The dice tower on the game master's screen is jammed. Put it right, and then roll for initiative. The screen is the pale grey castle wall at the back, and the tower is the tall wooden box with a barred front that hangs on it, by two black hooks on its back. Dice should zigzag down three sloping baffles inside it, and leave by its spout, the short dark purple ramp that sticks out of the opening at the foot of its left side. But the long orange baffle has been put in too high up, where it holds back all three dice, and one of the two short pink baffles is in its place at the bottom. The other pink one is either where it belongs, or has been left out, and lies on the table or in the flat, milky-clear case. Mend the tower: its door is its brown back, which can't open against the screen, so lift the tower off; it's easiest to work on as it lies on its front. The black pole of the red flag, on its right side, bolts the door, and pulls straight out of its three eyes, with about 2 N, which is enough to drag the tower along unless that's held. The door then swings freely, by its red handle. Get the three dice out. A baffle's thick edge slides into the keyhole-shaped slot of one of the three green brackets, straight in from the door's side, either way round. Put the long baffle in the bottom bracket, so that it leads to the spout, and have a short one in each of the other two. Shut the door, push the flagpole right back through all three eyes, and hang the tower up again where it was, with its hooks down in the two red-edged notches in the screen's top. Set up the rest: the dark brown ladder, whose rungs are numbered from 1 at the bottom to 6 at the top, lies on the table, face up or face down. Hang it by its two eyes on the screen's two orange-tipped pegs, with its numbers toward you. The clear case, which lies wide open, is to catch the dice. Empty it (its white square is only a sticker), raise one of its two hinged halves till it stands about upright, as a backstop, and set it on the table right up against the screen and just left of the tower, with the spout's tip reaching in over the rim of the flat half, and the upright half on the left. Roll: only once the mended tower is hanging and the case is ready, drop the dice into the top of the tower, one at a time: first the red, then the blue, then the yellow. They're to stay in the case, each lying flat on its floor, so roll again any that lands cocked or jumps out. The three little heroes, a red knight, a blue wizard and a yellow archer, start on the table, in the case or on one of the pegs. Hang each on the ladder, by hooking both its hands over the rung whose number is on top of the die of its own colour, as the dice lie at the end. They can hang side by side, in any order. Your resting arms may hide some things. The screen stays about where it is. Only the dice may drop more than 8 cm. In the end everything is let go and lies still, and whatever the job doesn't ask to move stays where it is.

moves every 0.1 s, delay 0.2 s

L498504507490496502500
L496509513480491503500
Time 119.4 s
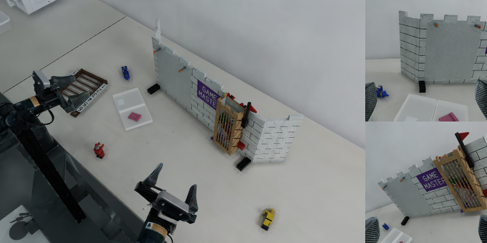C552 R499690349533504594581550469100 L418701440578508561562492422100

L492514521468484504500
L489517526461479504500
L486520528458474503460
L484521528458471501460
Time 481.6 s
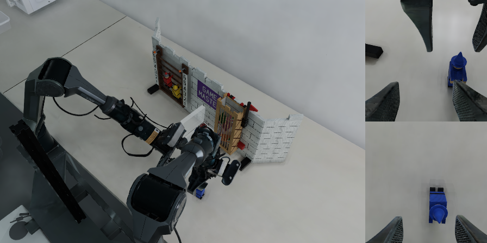C552 R517732367502600501448502415054 L510727388581549469461507408055

R496500497 L486462580505477498500
R496500497 L478463579504476499500
R496500496 L472463578504476500500
R497500497 L465464576503476500500
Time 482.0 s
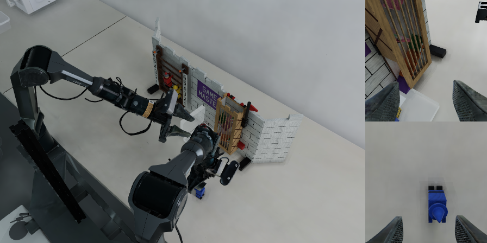C552 R516733367502600501447502415054 L507713414588547494486514402055

R498500498 L459465574503476501500
L452467571502476501500
L448468567501475501500
L442471562500475501500
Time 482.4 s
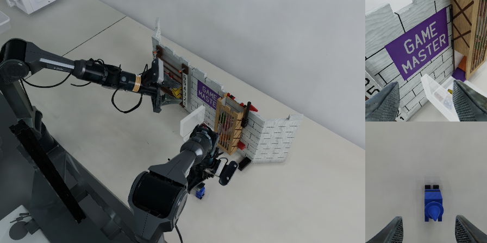C552 R516733366501600499447500415054 L496699438587546520512519403055

L438473557499475501500
L432476552498475501500
L428478548498475501500
L421481541498475501500
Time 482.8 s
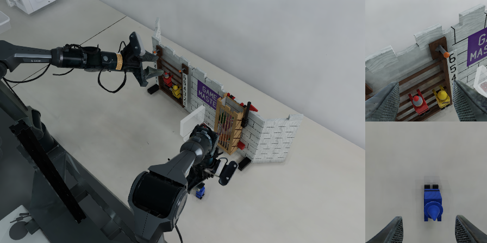C552 R515733366501600499447500415054 L478688457578545543539518410055

L417483536497474501500
L413487525495475501500
L411491516494476501500
L411497501492478501500
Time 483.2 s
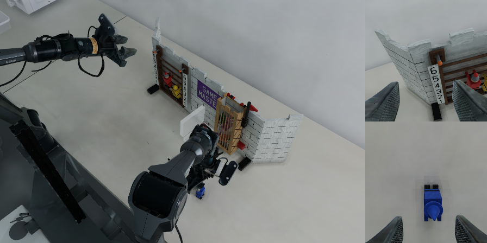C552 R515733366501600499447500415054 L452680470563546563563516424055

L411502491490479500500
L419508479489481500500
L426512470489484499500
L442514466490488499500
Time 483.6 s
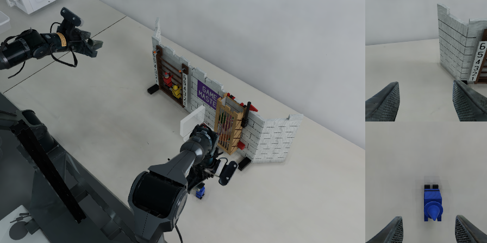C552 R515733366501600499447500415054 L423678469547551572580509441055

L454515465491491498500
L470513471493495498500
L480513477494496499500
L490510486497499500500
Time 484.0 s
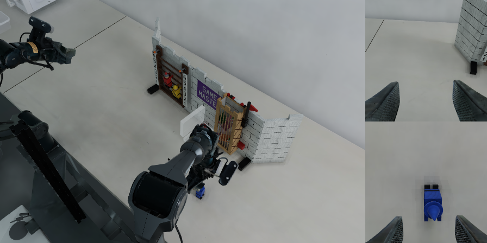C552 R515733366501600499447500415054 L406680458540555573587501451055

L495508493
L497506498
L498505500
L498504500
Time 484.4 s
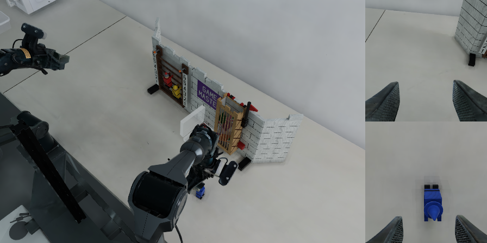C552 R515733366501600499447500415054 L404681454540557572587500451055

L498504500
L498503500
hold
hold
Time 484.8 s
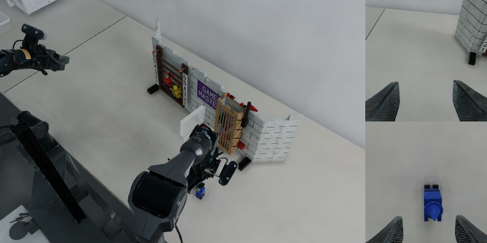C552 R515733366501600499447500415054 L404682454540557572587500451055

hold
hold
hold
hold
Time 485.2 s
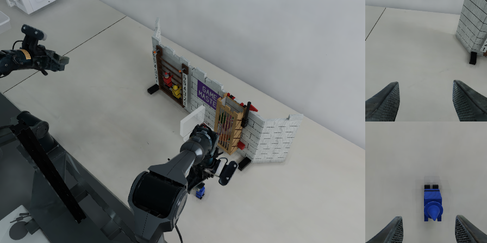C552 R515733366501600499447500415054 L403682454540557572588500452055

R499513498
R498526496499501499500
R498535496
R499537497
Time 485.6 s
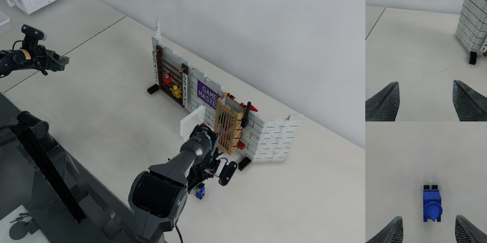C552 R515735365501600498447499415054 L403682454540557572588500452055

R500531499
R500525500
R500516500
R500509499
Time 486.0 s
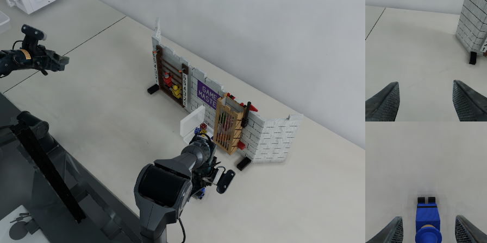C552 R515745365501600497446498416054 L403682454540557572588500452055

R500505498
R499504498
R499503498
R499503498
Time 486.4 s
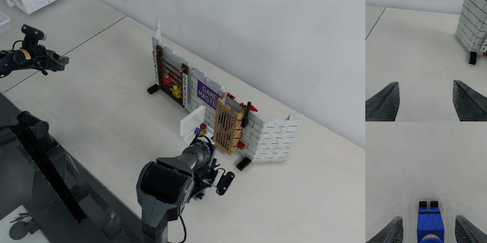C552 R515746365502600498446499416054 L403682454540557572588500452055

R499503498
R500502499
hold
hold
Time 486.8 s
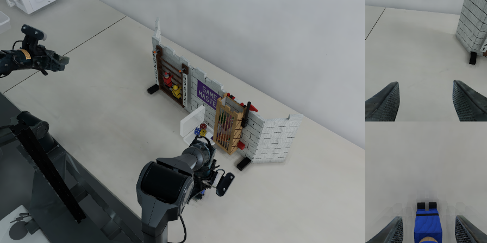C552 R515747365502600498446499416054 L403682454540557572588500452055

hold
R500500500500500500460
R500500500500500500460
R500500500500500500461
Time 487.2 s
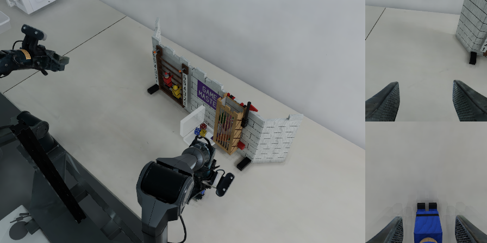C552 R515747365502600498446499416040 L403682454540557572588500452055

R500500500500500500479
R500500500500500500480
R500500500500500500480
R500486500500499500490
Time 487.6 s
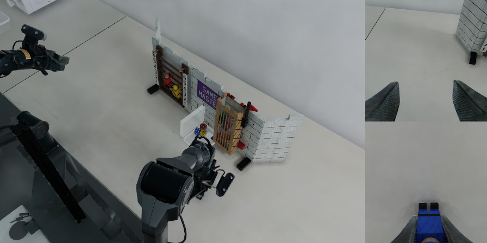C552 R515747365502600498446499416022 L403682454540557572588500452055

R499472499500498500490
R495471502500482500490
R491475505501467500490
R488485506501455499490
R486491507501451499490
R485494507501450499490
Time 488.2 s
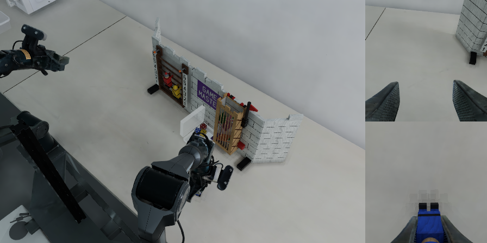C552 R513741365502600498471499404022 L403682454540557572588500452055

R484495506500450499490
R484496504500449499490
R484497503500449499490
R484497502500449499490
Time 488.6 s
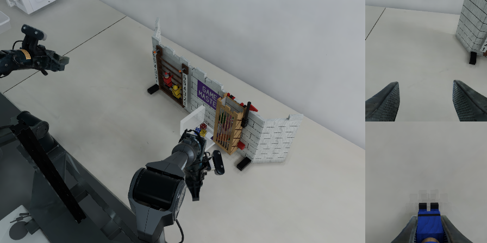C552 R508741367503600500525499403022 L403682454540557572588500452055

R484497503500449499490
R484497503501449500490
R484498503501449500490
R484498502501449500490
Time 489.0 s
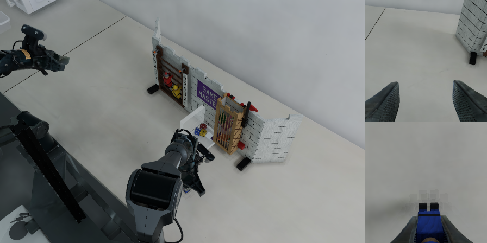C552 R503741367502600500573498432022 L403682454540557572588500452055

R483498503501450500490
R483497503501450500490
R482497504502450500490
R482497503502449500490
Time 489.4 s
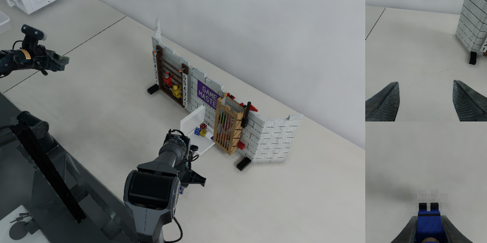C552 R498742367501600499598498481022 L403682454540557572588500452055

R483498502502449500490
R484497502502451500490
R484497502502453500490
R486497502502459500490
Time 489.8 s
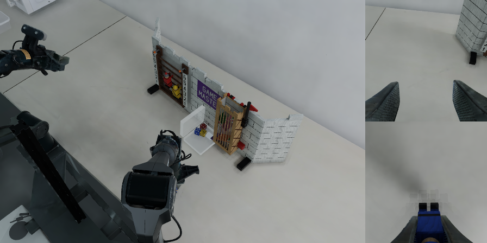C552 R493743367500600499593500536022 L403682454540557572588500452055

R488498502502464500490
R492501502502474500490
R494505503502483500490
R497504503502491500490
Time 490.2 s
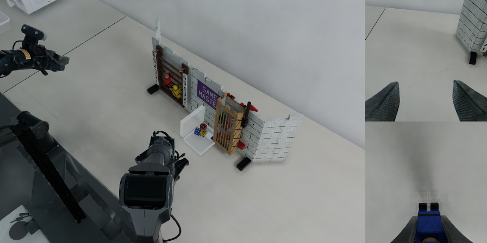C552 R489743367500600498572501570022 L403682454540557572588500452055

R498502503502495500490
R499500502
R499499502
R499499502
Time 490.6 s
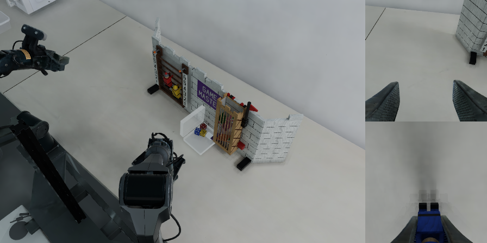C552 R489745367500600500567500574022 L403682454540557572588500452055

R499499502
R499499502
hold
hold
